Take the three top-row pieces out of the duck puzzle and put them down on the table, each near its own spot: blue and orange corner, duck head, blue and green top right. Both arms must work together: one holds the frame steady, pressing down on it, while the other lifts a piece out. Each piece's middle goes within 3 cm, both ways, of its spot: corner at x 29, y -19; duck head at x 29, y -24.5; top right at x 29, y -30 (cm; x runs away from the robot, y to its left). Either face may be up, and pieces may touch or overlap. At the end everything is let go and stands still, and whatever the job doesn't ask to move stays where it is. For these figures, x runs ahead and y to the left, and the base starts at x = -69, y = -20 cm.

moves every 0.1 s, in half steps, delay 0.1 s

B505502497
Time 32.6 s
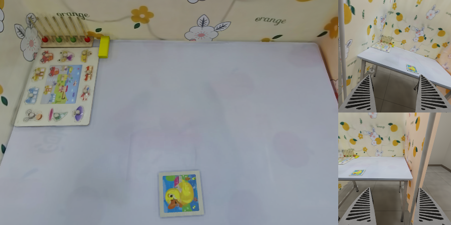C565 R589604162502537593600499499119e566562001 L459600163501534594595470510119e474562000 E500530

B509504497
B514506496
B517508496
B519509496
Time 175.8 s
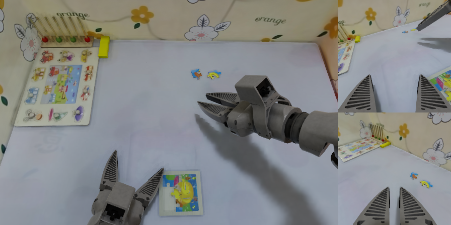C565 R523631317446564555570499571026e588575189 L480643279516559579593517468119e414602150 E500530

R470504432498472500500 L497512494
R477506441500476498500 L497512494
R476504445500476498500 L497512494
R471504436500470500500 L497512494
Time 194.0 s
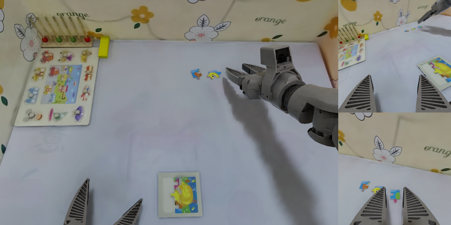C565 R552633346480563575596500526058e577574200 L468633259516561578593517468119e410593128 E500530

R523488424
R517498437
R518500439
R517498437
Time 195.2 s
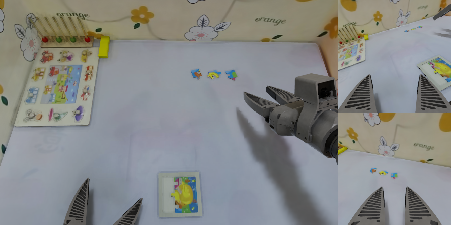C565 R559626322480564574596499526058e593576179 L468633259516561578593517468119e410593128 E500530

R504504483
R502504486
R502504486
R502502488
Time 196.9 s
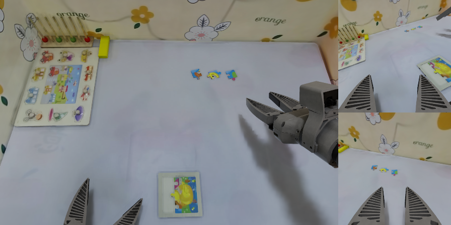C565 R560626318480564574596499526058e596575175 L468633259516561578593517468119e410593128 E500530

hold
hold
hold
hold
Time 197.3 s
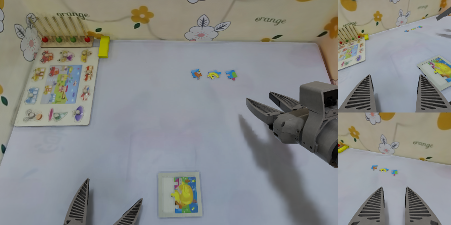C565 R560626318480564574596499526058e596575175 L468633259516561578593517468119e410593128 E500530

done
